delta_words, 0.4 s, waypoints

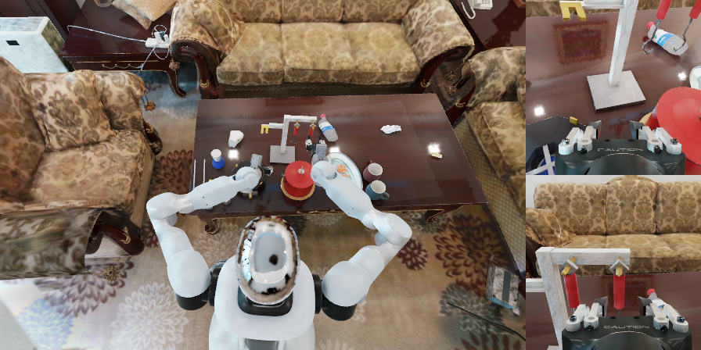R 264 1115 842, 3 37 93, 100 0 -3, 43. L 35 1224 729, 31 72 63, 93 -11 -34, 41. Camera 1405, 1 87 48, 100 -1 0

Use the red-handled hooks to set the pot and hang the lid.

R right 0 close 1 L right 80 up 79 away 95 tipaway 17 cw 18 tipright 6 open 1
